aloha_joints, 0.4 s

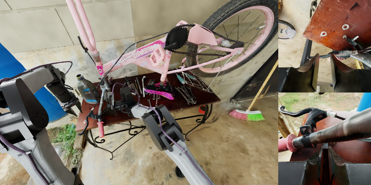R joints 41 166 125 30 -68 -11, 381 301 17, -33 94 -7, 94 33 3, 11. L joints 30 121 103 -71 0 -21, 330 409 89, 0 1 -100, 78 -63 0, 24. Camera 54 -2 558, 68 14 -72, 13 -99 -7
[0.527, 2.110, 1.789, -1.245, 0.000, -0.365, 0.28, 0.710, 2.890, 2.177, 0.530, -1.194, -0.195, 0.12]

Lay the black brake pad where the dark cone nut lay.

[0.527, 2.110, 1.789, -1.245, 0.000, -0.365, 0.29, 0.723, 2.887, 2.179, 0.527, -1.170, -0.211, 0.00]
